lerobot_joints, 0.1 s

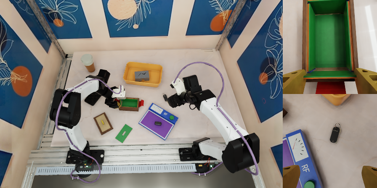R joints 18 65 50 -41 -8 -12, 276 -198 151, 48 30 -83, 52 -85 0, 74. L joints -16 104 68 -45 33 78, 311 127 60, -4 -55 -83, -99 10 -2, 59. Camera -172 -12 961, 51 0 -86, -2 -100 -2
{"right_j1.pos": 18.0, "right_j2.pos": 65.3, "right_j3.pos": 50.3, "right_j4.pos": -40.9, "right_j5.pos": -7.9, "right_j6.pos": -12.0, "right_grip.pos": 79, "left_j1.pos": -15.5, "left_j2.pos": 104.2, "left_j3.pos": 67.8, "left_j4.pos": -45.4, "left_j5.pos": 32.7, "left_j6.pos": 78.4, "left_grip.pos": 64}

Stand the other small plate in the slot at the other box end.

{"right_j1.pos": 18.0, "right_j2.pos": 65.3, "right_j3.pos": 50.3, "right_j4.pos": -40.9, "right_j5.pos": -7.9, "right_j6.pos": -12.0, "right_grip.pos": 81, "left_j1.pos": -15.3, "left_j2.pos": 104.8, "left_j3.pos": 69.2, "left_j4.pos": -46.9, "left_j5.pos": 33.9, "left_j6.pos": 78.5, "left_grip.pos": 55}
